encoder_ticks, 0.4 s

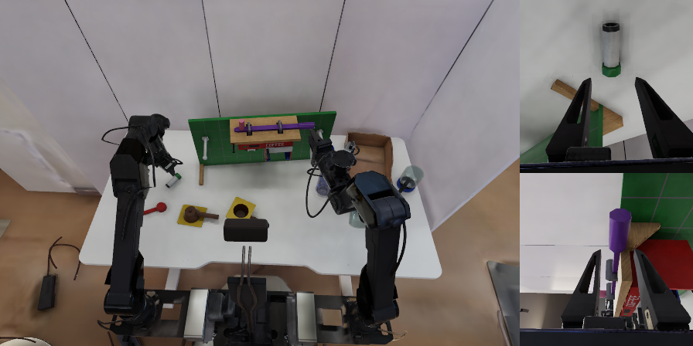R joints 16 118 -42 -78 5 90, 480 -175 258, 94 35 1, 2 -1 -100, 34. L joints 0 150 -141 77 -3 -142, 459 318 81, 6 -7 -100, 62 78 -2, 44. Camera -170 -31 992, 57 2 -82, 3 -100 0
2234,3391,1575,1159,2099,3070,34,2044,3760,449,2921,2011,428,44

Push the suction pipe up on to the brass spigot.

2234,3391,1575,1159,2099,3070,35,2047,3742,493,2899,2017,423,45
